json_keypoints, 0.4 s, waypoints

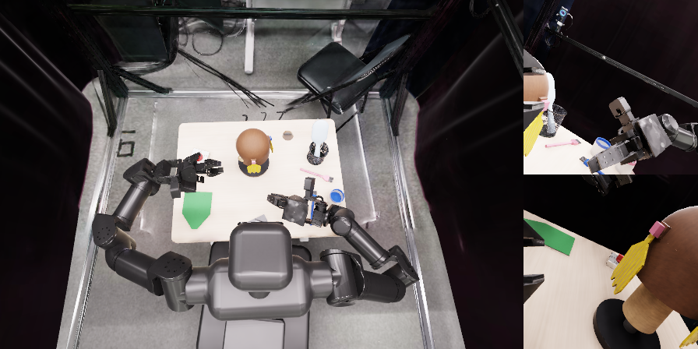R 325 -63 131, 42 84 -34, 39 -50 -77, 25. L 417 142 260, 6 -100 -2, -46 -1 -89, 25. Camera 25 1 1270, 33 -2 -94, -4 -100 1
{"right": {"points": [273.9, -164.4, 171.1, 315.9, -52.0, 148.3, 333.4, -74.7, 113.4]}, "left": {"points": [410.3, 261.3, 262.9, 406.8, 141.4, 240.3, 427.6, 141.7, 280.1]}}

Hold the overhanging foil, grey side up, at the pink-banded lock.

{"right": {"points": [165.6, -194.4, 134.3, 228.2, -89.7, 137.8, 234.1, -101.2, 95.3]}, "left": {"points": [399.0, 281.7, 215.9, 391.0, 160.8, 201.4, 399.5, 163.1, 244.8]}}
